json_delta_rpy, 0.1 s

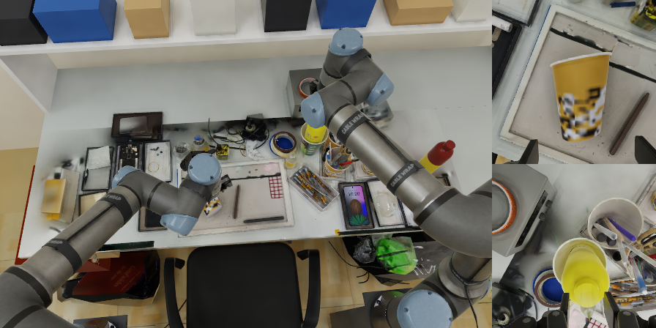R 609 -288 244, 0 0 -100, -87 -50 0, 36. L 396 90 144, 14 5 -99, 38 -92 0, 88. Camera 5 8 1220, 41 -4 -91, -9 -100 0

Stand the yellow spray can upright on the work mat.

{}
